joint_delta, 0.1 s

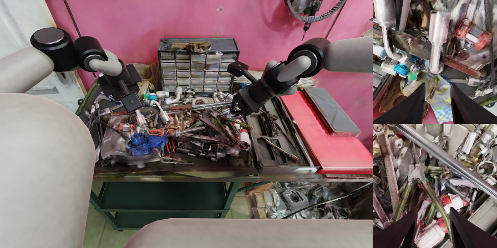R joints -83 49 -86 -100 86 36 -1, 505 -96 132, 36 36 -86, 69 -73 -2, 37. L joints -27 69 -14 -122 -31 -31 -78, 523 238 156, 33 -2 -94, -48 86 -18, 28. Torso joints 540. Base. Camera 65 61 505, 70 0 -71, 1 -100 0

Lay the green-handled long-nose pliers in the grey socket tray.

R509487500500492494504501 L501492488503470484514500 B500500500
